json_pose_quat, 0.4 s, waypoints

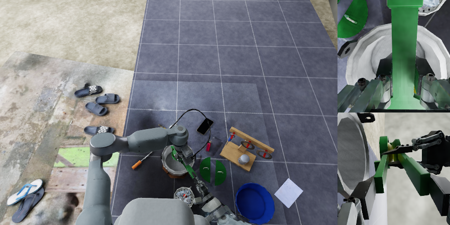R 303 -143 299, 83 56 -1, 1 1 100, 58. L 381 -90 277, -18 -13 -97, -56 83 -1, 20. Camera 73 -28 1434, 49 3 -87, 4 -100 -1
{"right": {"position": [0.303, -0.143, 0.299], "rotation": [0.330, 0.332, 0.628, 0.621], "gripper": 0.058}, "left": {"position": [0.381, -0.090, 0.277], "rotation": [0.106, 0.289, -0.951, 0.037], "gripper": 0.020}}

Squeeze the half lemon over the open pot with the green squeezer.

{"right": {"rotation": [0.329, 0.333, 0.629, 0.620], "gripper": 0.017}, "left": {"rotation": [0.106, 0.289, -0.951, 0.038], "gripper": 0.017}}
